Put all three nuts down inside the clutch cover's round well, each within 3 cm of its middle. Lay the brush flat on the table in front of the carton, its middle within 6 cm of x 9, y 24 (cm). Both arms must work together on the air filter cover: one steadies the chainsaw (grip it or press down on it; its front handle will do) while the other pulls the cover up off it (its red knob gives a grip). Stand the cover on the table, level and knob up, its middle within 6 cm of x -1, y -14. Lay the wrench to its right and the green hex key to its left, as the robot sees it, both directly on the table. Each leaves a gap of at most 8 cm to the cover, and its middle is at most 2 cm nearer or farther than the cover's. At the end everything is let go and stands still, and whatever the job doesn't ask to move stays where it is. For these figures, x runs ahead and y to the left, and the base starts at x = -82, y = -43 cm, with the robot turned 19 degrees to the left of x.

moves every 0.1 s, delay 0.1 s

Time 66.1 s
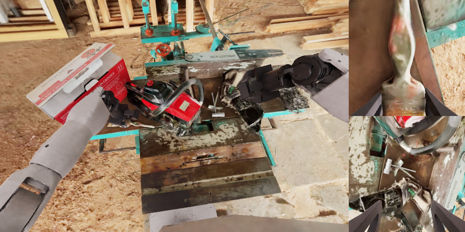C562 R558624341466587536470453583059e659593253 L437699347518598497482500402046e404623245 E492561

L499500502
L498499502
L498499502
L499500502
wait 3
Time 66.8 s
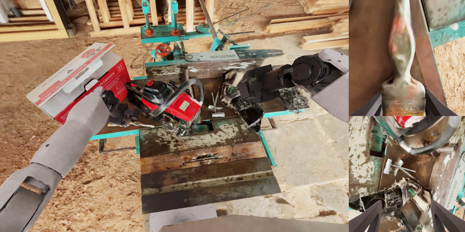C562 R558624341466587536470453583059e659593253 L437699347518598497482500402046e404623245 E492561

hold
L499499500500500500514
L499499500500500500513
L499499500500500500512
hold
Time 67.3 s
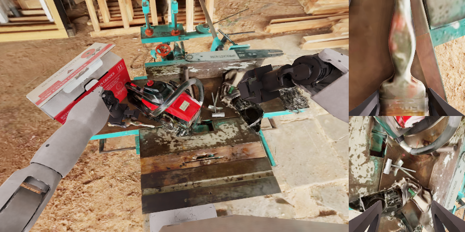C562 R558624341466587536470453583059e659593253 L436699348517598498482501402057e404623245 E492561

hold
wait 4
L500488499
L500476499
L504460498501504501500
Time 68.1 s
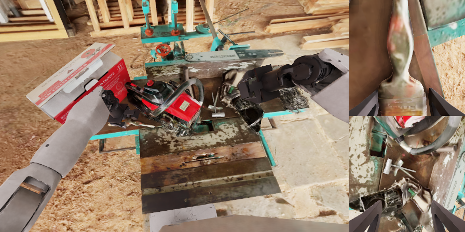C562 R558624341466587536470453583059e659593253 L438697346517598495481499402057e403622245 E492561

L506450498502506501500
L511441494504511502500
L515436491504514502500
R489499501502496500500 L518435488504516503500
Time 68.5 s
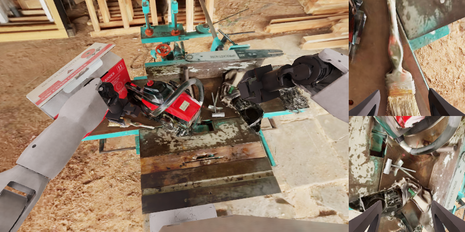C562 R558624341466587536470453583059e658594254 L442676341514599494468499405057e396617244 E492561

R478498502503493500500 L519436488504516503500e474469507
R458496503505488500500 L522437493504517503500e478465515
R444492506507484499500 L521433500504519503500
R435489508508482499500 L526432520506519503500
